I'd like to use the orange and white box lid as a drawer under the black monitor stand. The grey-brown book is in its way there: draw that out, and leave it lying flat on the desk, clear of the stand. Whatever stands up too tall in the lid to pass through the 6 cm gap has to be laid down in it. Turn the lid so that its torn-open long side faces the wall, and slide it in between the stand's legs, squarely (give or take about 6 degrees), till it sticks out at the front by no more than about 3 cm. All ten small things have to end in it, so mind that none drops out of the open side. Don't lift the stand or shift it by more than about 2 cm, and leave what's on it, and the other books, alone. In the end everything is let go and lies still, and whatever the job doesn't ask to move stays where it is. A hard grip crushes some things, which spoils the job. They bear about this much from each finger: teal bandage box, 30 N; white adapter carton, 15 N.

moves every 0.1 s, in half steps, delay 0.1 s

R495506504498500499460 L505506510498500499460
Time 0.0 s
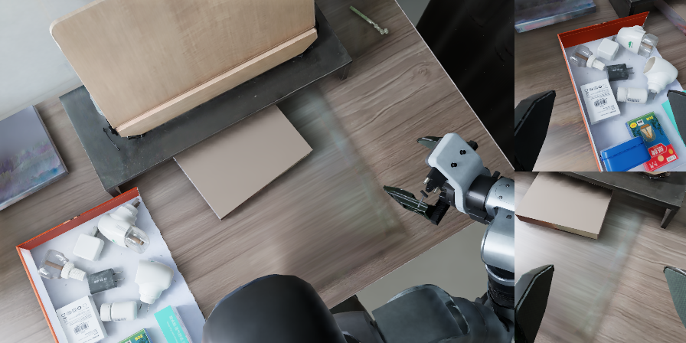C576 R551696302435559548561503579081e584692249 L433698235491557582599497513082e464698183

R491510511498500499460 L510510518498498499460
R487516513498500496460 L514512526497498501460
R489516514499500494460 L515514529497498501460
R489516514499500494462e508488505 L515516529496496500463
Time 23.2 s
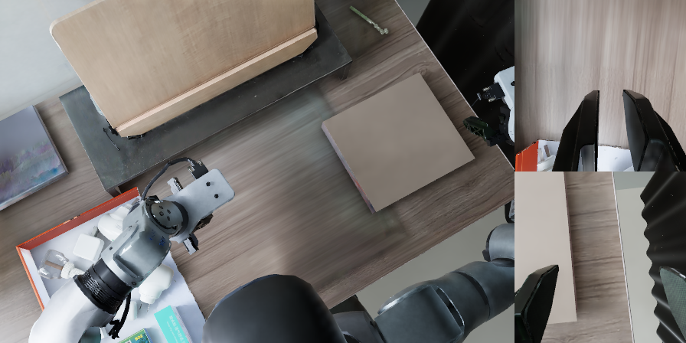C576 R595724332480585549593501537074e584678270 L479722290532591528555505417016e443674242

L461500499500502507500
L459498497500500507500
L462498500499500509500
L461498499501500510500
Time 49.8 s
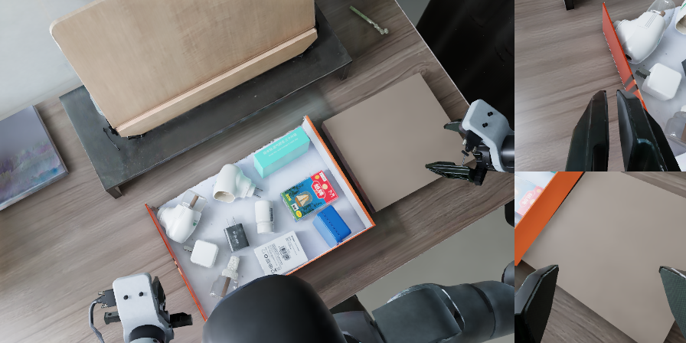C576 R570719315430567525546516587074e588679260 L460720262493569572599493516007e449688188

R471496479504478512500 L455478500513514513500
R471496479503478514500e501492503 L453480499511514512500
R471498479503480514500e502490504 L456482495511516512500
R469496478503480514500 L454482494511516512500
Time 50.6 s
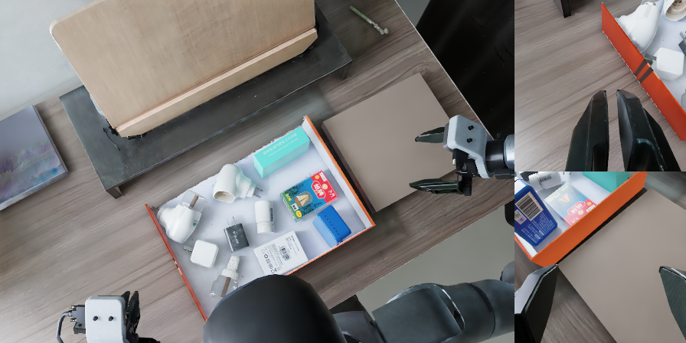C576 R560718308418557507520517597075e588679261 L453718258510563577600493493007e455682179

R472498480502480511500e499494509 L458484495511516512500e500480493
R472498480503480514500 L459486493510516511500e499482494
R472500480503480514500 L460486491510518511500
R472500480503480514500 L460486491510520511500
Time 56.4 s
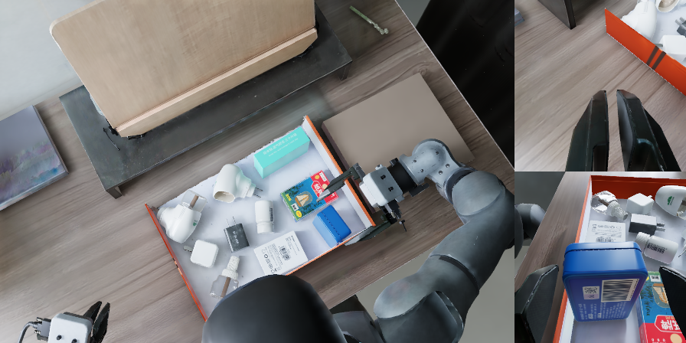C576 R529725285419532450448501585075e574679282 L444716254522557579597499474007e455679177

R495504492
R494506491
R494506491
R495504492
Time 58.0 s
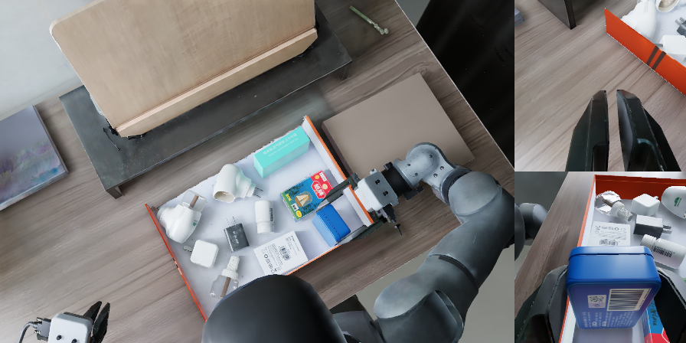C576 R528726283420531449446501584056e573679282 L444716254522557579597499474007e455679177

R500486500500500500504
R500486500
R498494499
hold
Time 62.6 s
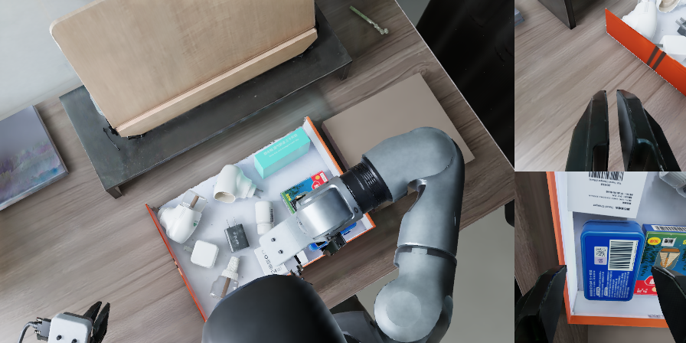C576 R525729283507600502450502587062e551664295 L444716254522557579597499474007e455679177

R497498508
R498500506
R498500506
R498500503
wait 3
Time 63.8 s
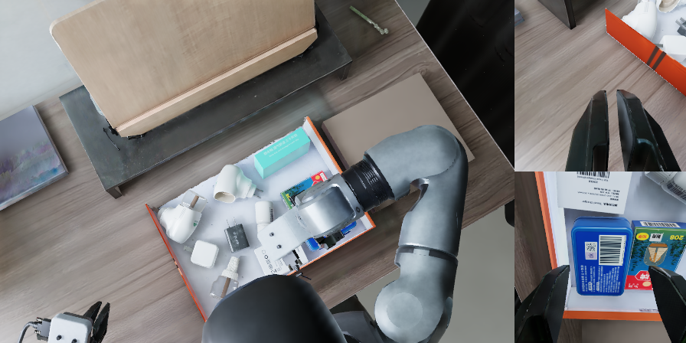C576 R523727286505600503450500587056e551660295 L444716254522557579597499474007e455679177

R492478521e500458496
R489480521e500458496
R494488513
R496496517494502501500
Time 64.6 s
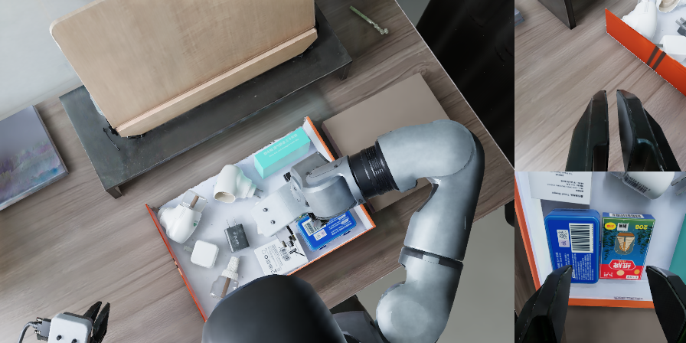C576 R520722293502600500450501587054e553653294 L444716254522557579597499474007e455679177

R486496536498498506500
R488496533498500506500
R487498532498500506500
R487498532498498506500
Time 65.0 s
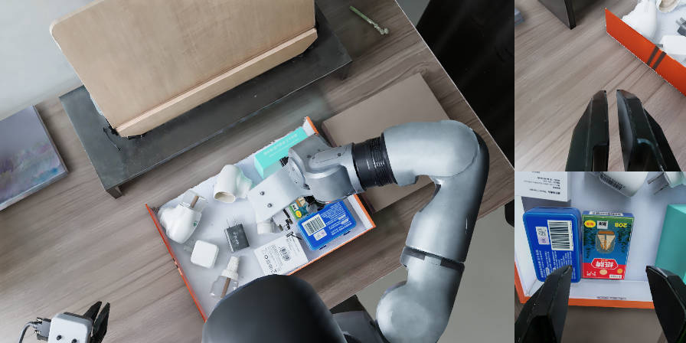C576 R518722298499600498450502586054e553653294 L444716254522557579597499474007e455679177

R486498536498498506500
R486500536497498508500
R486500536498500506500
R487500532498498506500
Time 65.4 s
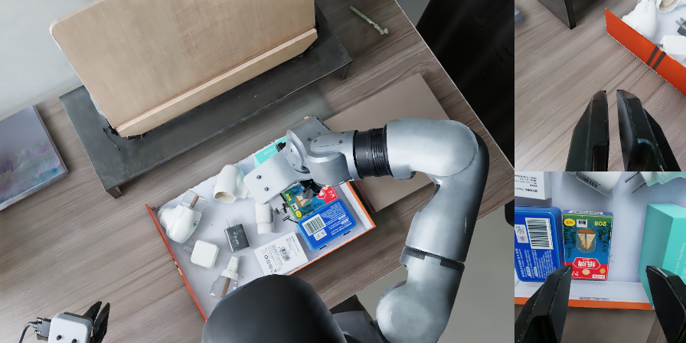C576 R516722304495600496449501586054e553653294 L444716254522557579597499474007e455679177

R488498530498498506500
R493498522
R492498521
R493498519500500504500
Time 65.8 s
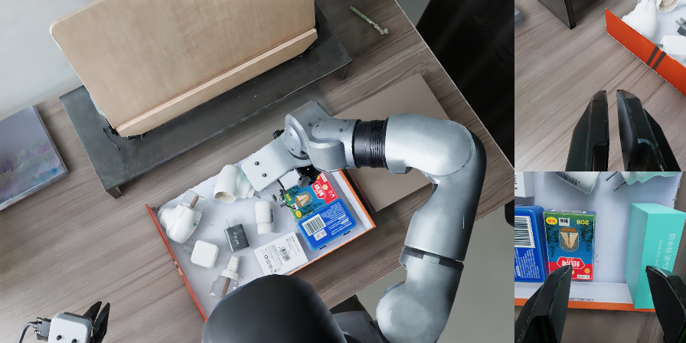C576 R514723307493600494449501586054e553654294 L444716254522557579597499474007e455679177

R492500521
R493498522500500504500
R492496521
R493496519500500504500
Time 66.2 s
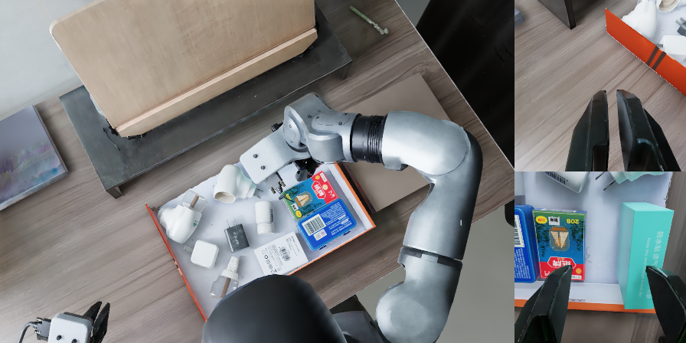C576 R513723310491599493449501586054e552655295 L444716254522557579597499474007e455679177

R492498516
R492498516
R490496515500498504500
R493494515
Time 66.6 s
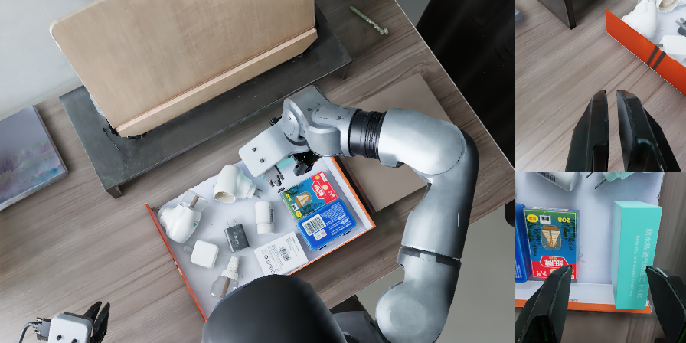C576 R513723312490599492449502586054e551656295 L444716254522557579597499474007e455679177

R493494515
R492494512
R492496512502500504500
R492496512e502512501
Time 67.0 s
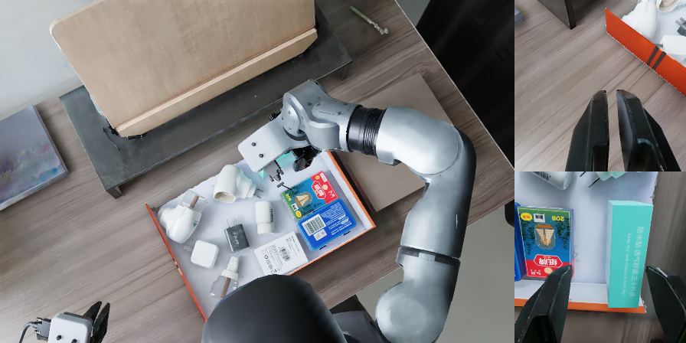C576 R512723313490599492448502586054e551656295 L444716254522557579597499474007e455679177

R491496513500500504500
R490492515
R489490517
R491494513
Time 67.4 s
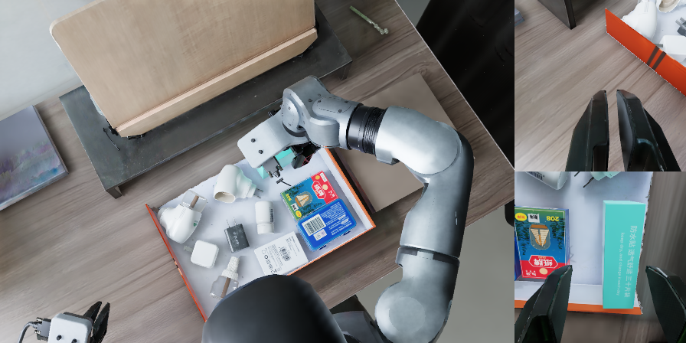C576 R512724315489599491448502586054e551658295 L444716254522557579597499474007e455679177

R494494513501500506500
R495494511
R496494507
R496494507
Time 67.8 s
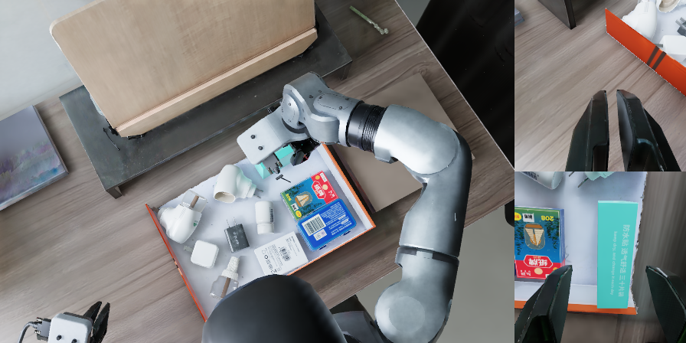C576 R511724316487599491448501586054e551658295 L444716254522557579597499474007e455679177

R495494504
R495494504
R498496503
R498498503
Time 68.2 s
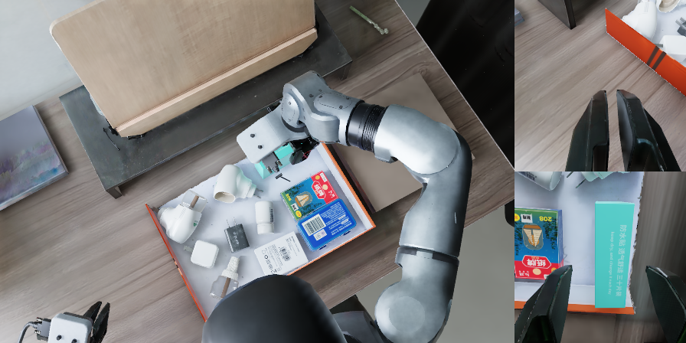C576 R511723316486599491448501586054e551658295 L444716254522557579597499474007e455679177

hold
hold
hold
hold
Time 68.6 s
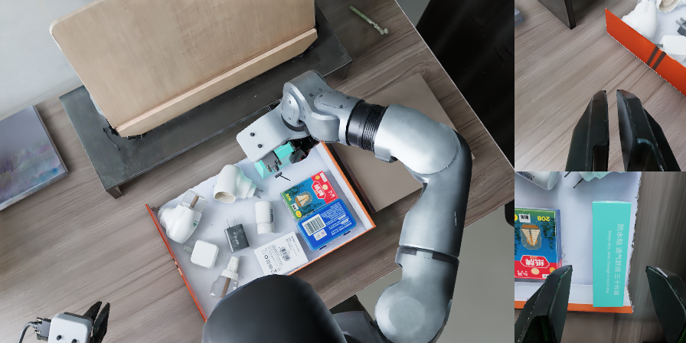C576 R511723316486599491448500586054e551659295 L444716254522557579597499474007e455679177

R500506500
R499512502
R499518502
R499518502
R499514502
R502514501
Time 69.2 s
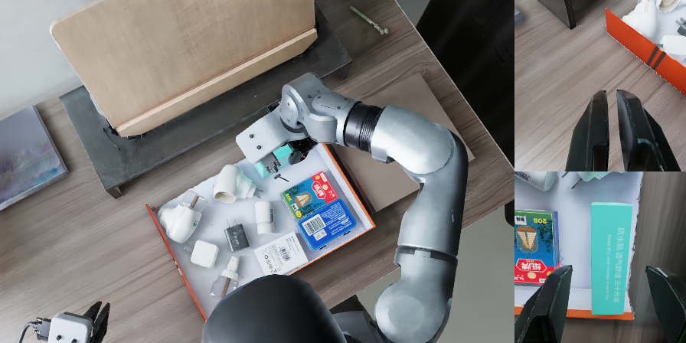C576 R510726317486599491448500586054e550660295 L444716254522557579597499474007e455679177

R502514501
R503514499
R503514499
R503512499
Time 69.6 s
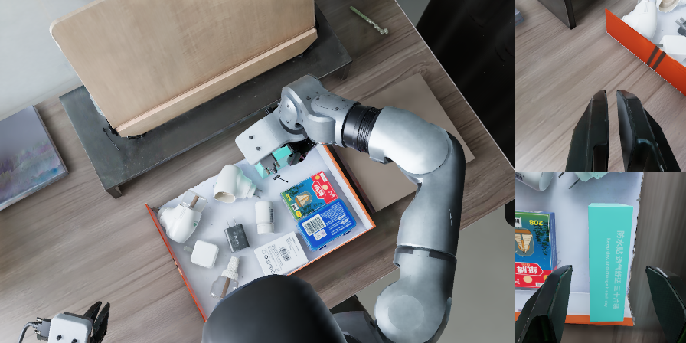C576 R510727317486599491448500586054e549661296 L444716254522557579597499474007e455679177

R503512499
R503512499
R504512500
R503512499
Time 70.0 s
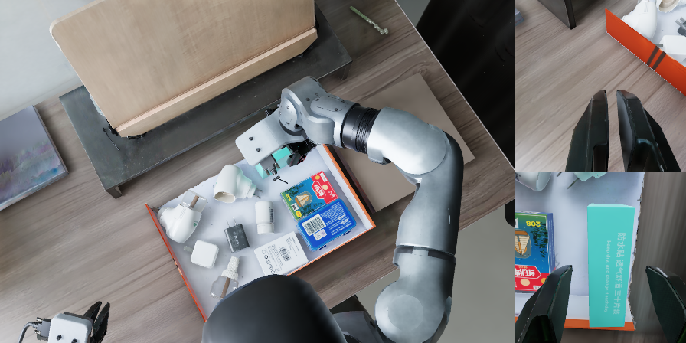C576 R510729317486599491448500586054e549662296 L444716254522557579597499474007e455679177

R503512499
R503508499499502497495
R504506500499502497495
R506504499499502497494
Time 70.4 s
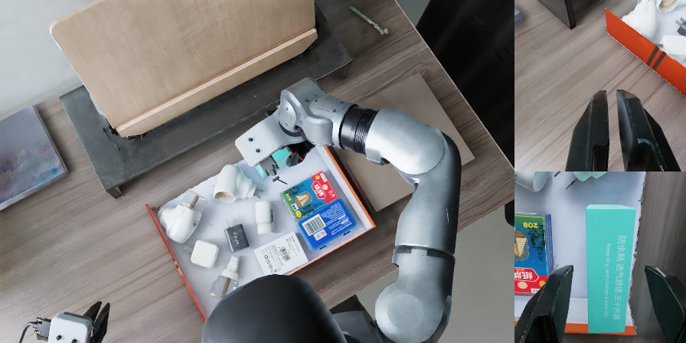C576 R510730317486599491449500586050e549663296 L444716254522557579597499474007e455679177

R504504500500500500494
R504504498500500500494
R502502497500500500494
R503502499498500499494
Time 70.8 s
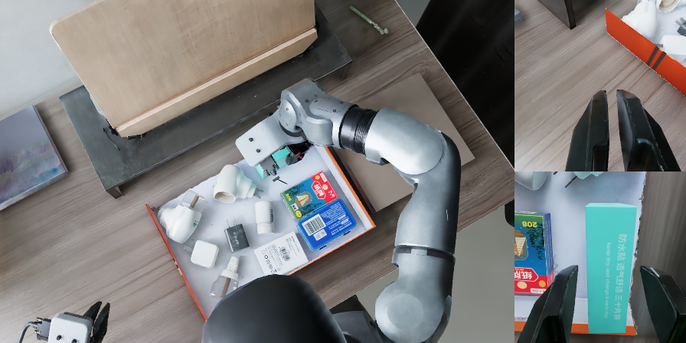C576 R510730317486599491449500586043e549663296 L444716254522557579597499474007e455679177

R503500499498500499494
R500500500500500500494
R500500500500500500494
R500500500500500500494
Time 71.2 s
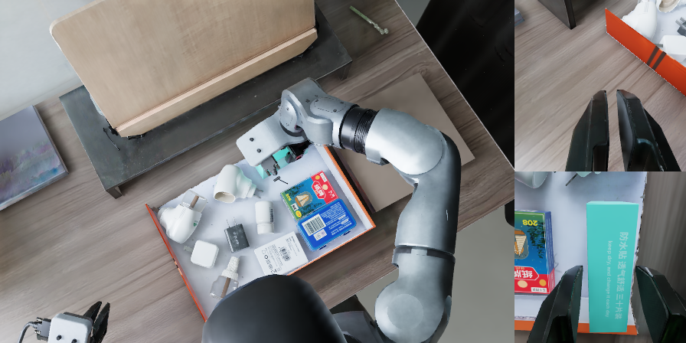C576 R511730317487599491449501586036e549663296 L444716254522557579597499474007e455679177

R500500500500500500494
R500500500500500500494
R500500500500500500494
R500500500500500500494
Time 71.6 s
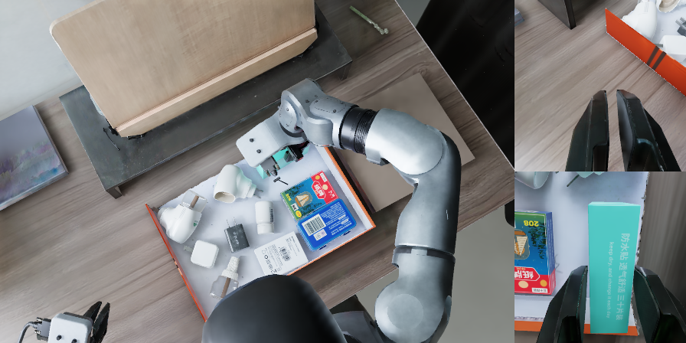C576 R511730317487599491448501586029e549663296 L444716254522557579597499474007e455679177

R500500500500500500494
R500500500500500500494
R500500500500500500495
hold
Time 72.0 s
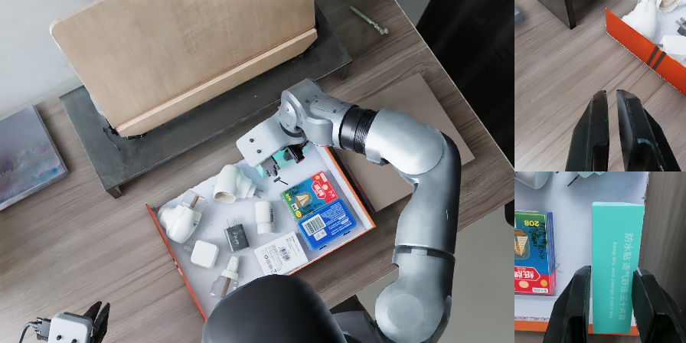C576 R511730317487599491448501586026e549663296 L444716254522557579597499474007e455679177

hold
R500492500500500500507
R500486500
R500486500
R498492499
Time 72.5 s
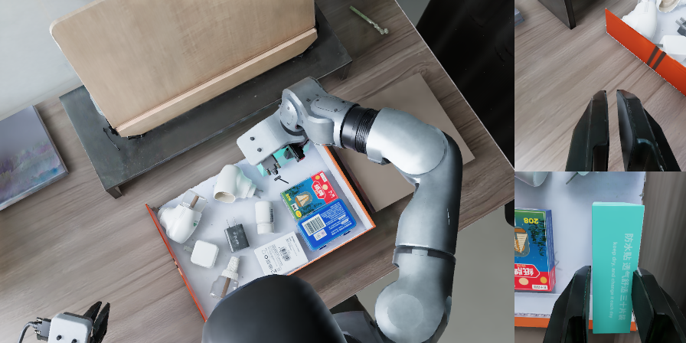C576 R511729317487599492449500586026e549662296 L444716254522557579597499474007e455679177

R498496499
R497496501
R497498501
R497498501
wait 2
R499498497513500509500
R502496497527500517500
R504496490535500523500
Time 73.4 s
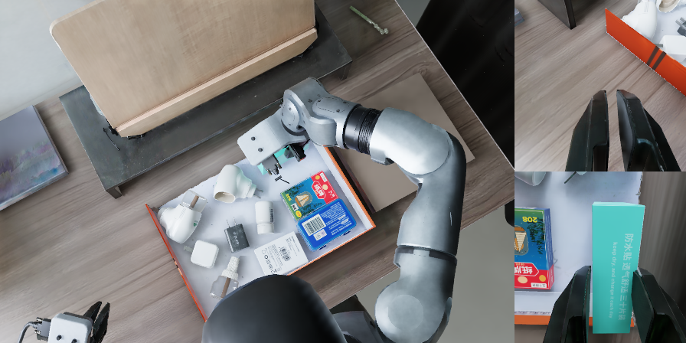C576 R512728318483598499450492586026e552661295 L444716254522557579597499474007e455679177

R501500487538498522500
R500502488540498523500
R500504488540498523500
R501504491540498523500
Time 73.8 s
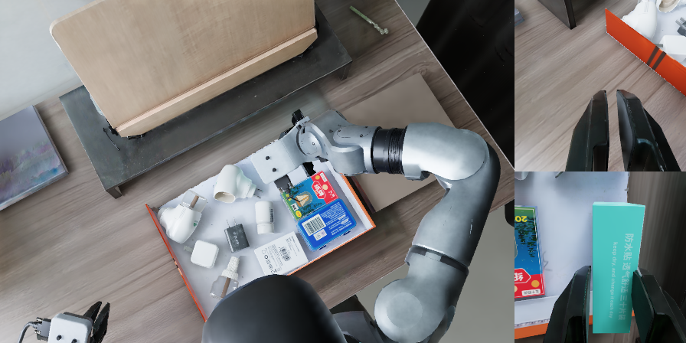C576 R513729316470593521453466582026e561660292 L444716254522557579597499474007e455679177

R500504493542498524500
R502504494542498524500
R502506494542498524500
R502508494543498522500e523542486
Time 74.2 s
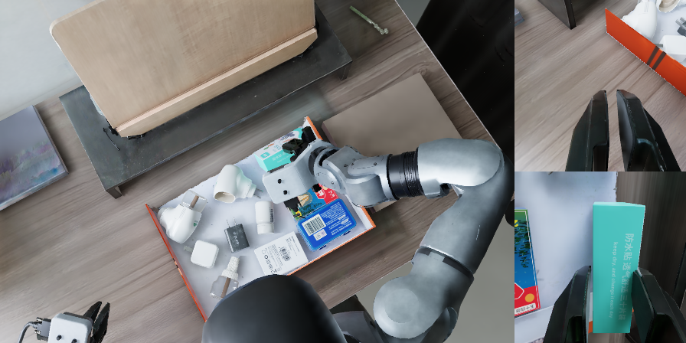C576 R513730316457580542460442571026e566664290 L444716254522557579597499474007e455679177

R503510495543498522500e519550486
R497504498543496525500
R498508496542496524500
R498504496528498516500
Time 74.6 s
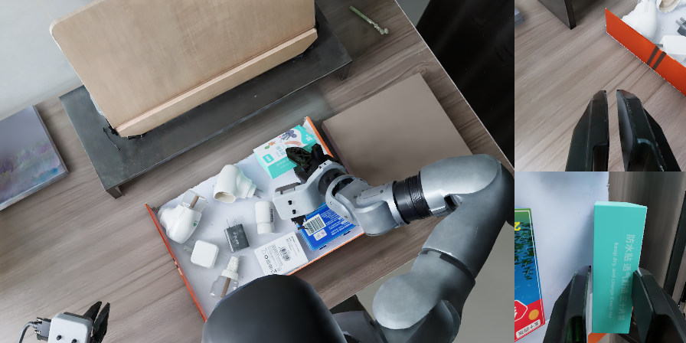C576 R514732315448561559469422554026e568670288 L444716254522557579597499474007e455679177

R499502497515498507500
R502500497504498500533
R503504492500498500533
R502506489500498500523
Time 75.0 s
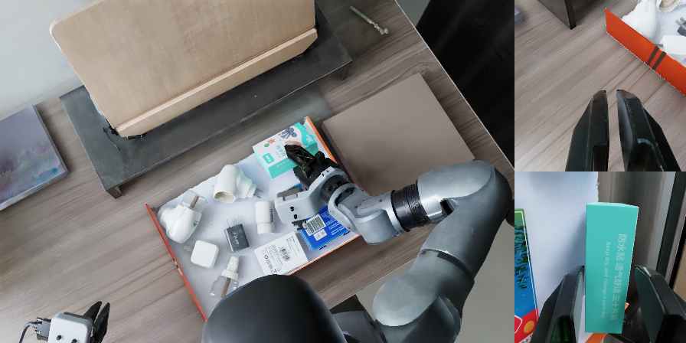C576 R513732316446556563472417548053e568674288 L444716254522557579597499474007e455679177

R502504489500498500506
R501504491
R500502493
hold
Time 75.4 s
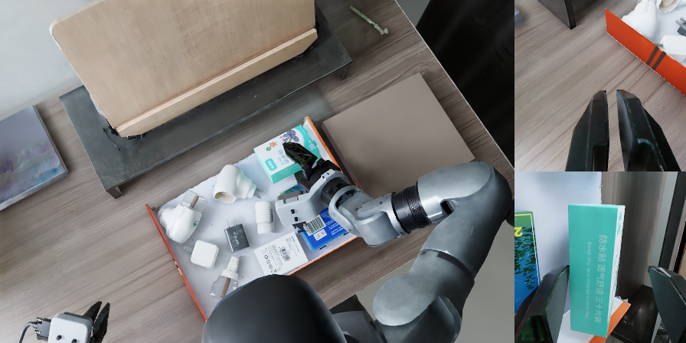C576 R514733315446555563471417548058e568674287 L444716254522557579597499474007e455679177

R506494490
R511488483
R512482477
R513482475
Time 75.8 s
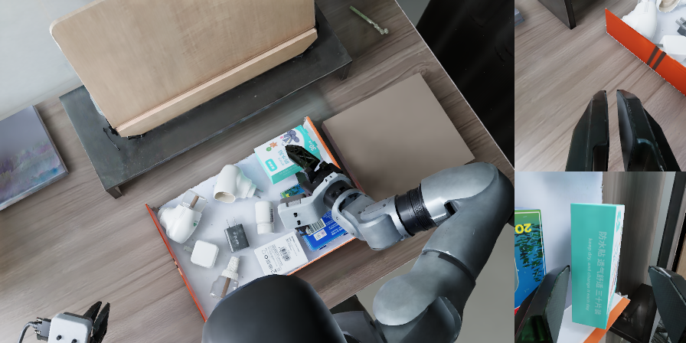C576 R515731313445555563471417548058e570673287 L444716254522557579597499474007e455679177

R514482474
R515486476
R511482479497500498524
R511478483497500498524
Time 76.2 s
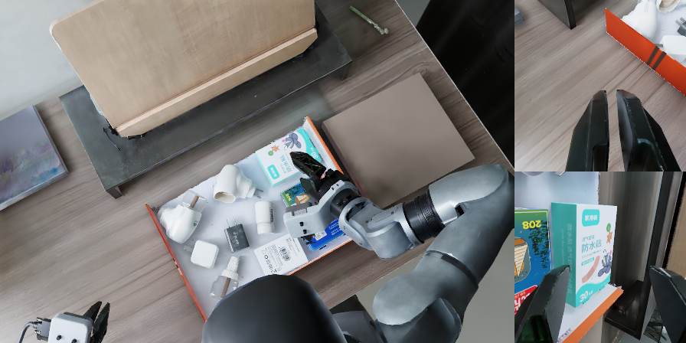C576 R517727309445555563471417547067e572670286 L444716254522557579597499474007e455679177

R510474485497502498514
R507472485
R506470487
R508470488
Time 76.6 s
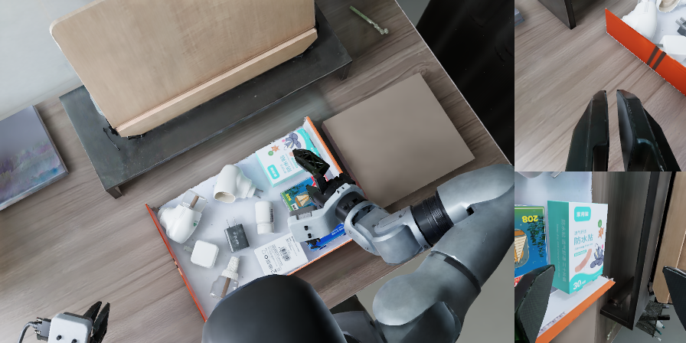C576 R518722307445555563471417547080e573667285 L444716254522557579597499474007e455679177

R506472487
R504484490
R503496492
R506506494
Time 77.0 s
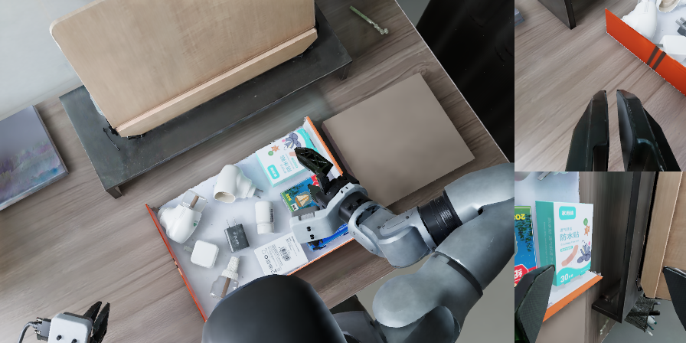C576 R518717306445555563471417547080e574664284 L444716254522557579597499474007e455679177

R504504498e506504494
R504506498e507504493
hold
R496496502
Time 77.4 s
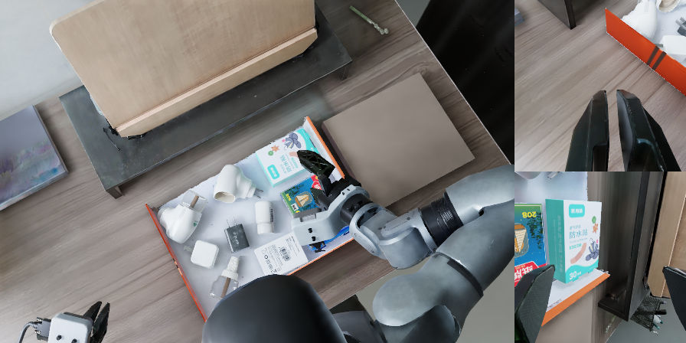C576 R519718306446556563471417548080e575664284 L444716254522557579597499474007e455679177

hold
R502504497
R502504497
hold
